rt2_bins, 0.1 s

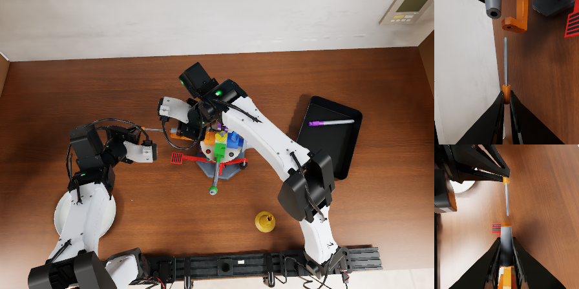R 361 116 181, 3 55 -84, 98 -17 -7, 19. L 375 243 167, 77 -36 -53, -53 9 -84, 10. Camera 30 31 903, 37 -2 -93, -5 -100 0

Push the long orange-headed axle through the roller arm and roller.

0 128 128 126 128 128 128 255 128 128 128 128 128 128 255
